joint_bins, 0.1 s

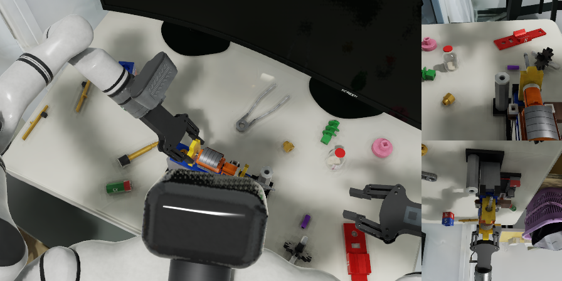R joints -15 85 -62 -91 -56 -107 -86, 191 -220 301, 24 91 -34, -97 24 -4, 32. L joints -50 -89 116 53 73 84 -85, 320 66 147, -22 -66 -72, -94 33 -1, 40. Camera -44 -20 981, 42 5 -91, 13 -99 0

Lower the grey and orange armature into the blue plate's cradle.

128 128 128 128 128 128 128 128 128 128 128 127 128 128 128 0
